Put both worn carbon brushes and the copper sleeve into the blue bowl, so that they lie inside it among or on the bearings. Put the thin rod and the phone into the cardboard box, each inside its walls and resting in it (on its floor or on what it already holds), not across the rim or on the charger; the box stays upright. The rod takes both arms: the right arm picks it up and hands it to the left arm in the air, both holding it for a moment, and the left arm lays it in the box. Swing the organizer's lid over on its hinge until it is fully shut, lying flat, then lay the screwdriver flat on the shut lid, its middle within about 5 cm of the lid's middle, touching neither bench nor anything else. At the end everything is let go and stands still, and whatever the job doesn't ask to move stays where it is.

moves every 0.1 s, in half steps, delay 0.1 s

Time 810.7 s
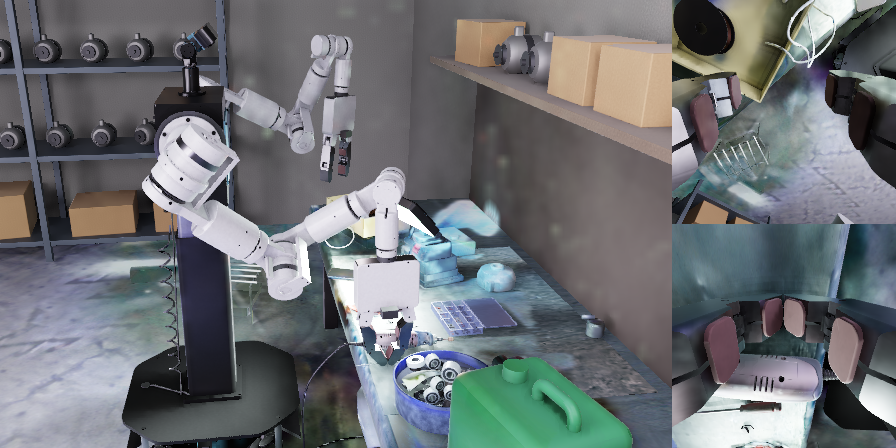C519 R533724620501600500401501485014e468658642 L499661825493600496447493415102e467618848

R492500497
R492500499
R492502499
R494502497
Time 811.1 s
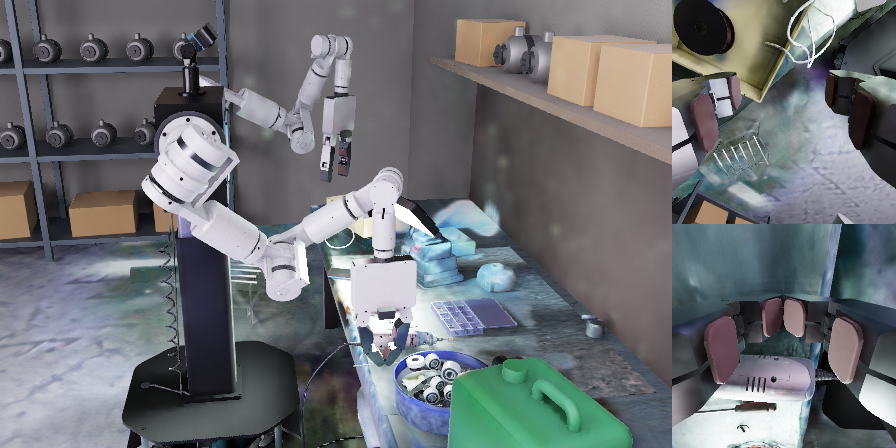C519 R532724620501600500401501485014e467659642 L499661825493600496447493415102e467618848

R494500497
R496500499500502500500
R496502499
R494500499
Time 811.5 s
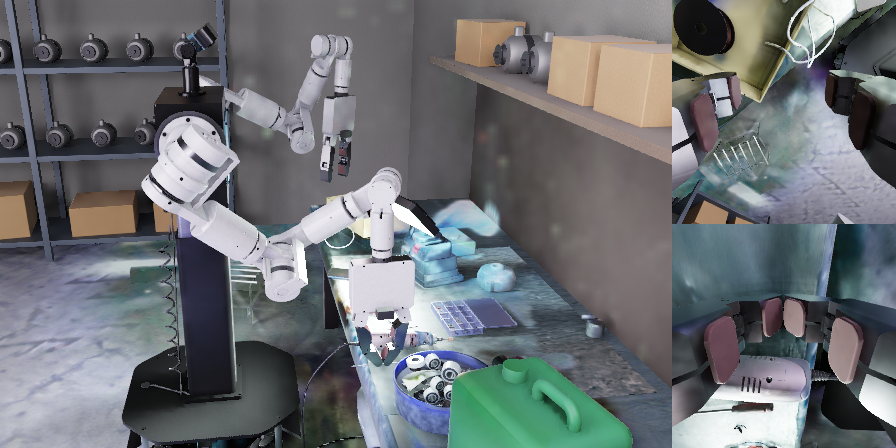C519 R531724620501600500401501486014e467660642 L499661825493600496447493415102e467618848

R494500497e499506490
R496500497e499506490
R496500497
R494500499
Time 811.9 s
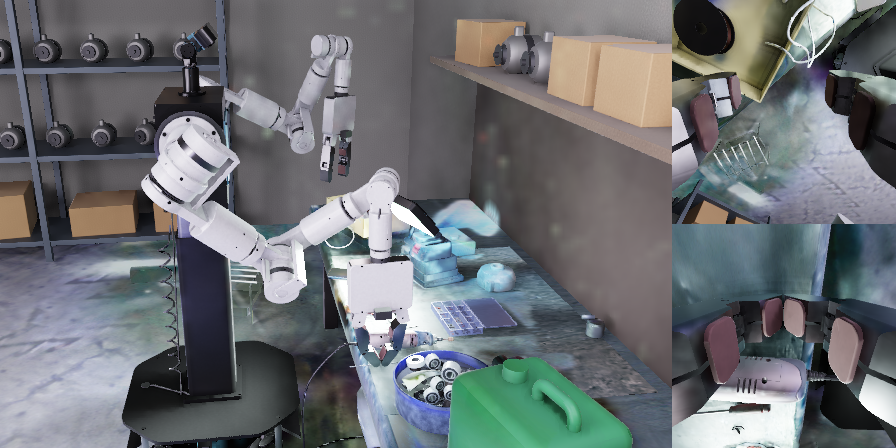C519 R529724619501600500401501486014e466660641 L499661825493600496447493415102e467618848

R494502497
R496502497
R496500499
hold
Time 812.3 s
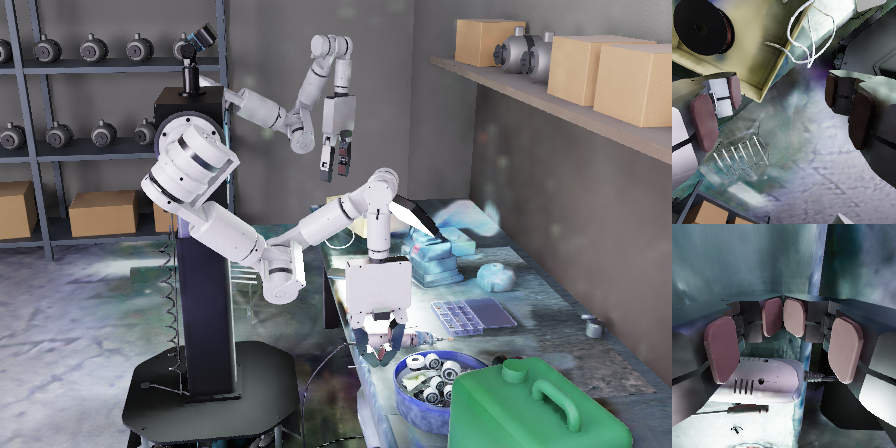C519 R529724619501600500401501486014e466661641 L499661825493600496447493415102e467618848

hold
hold
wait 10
R500478500
R500456500
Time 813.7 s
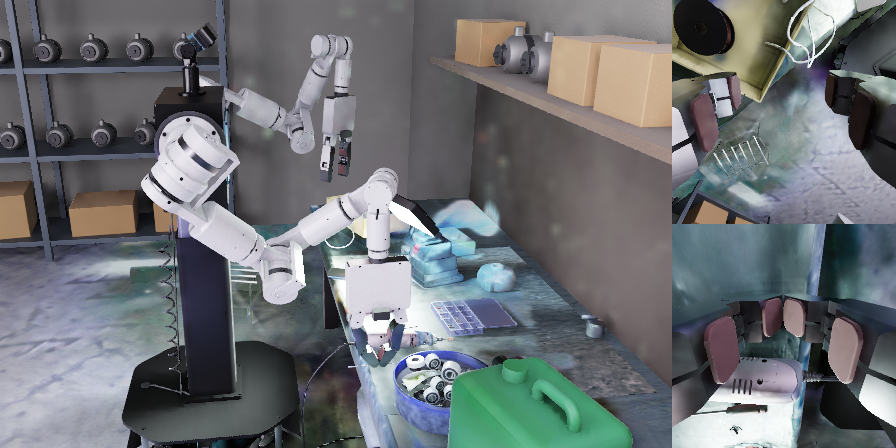C519 R527723619500600500401500486014e466660642 L499661825493600496447493415102e467618848

R504470501500544498500
R504490499500590498500
R499500504502600500500
R499500506502600500500e501494508
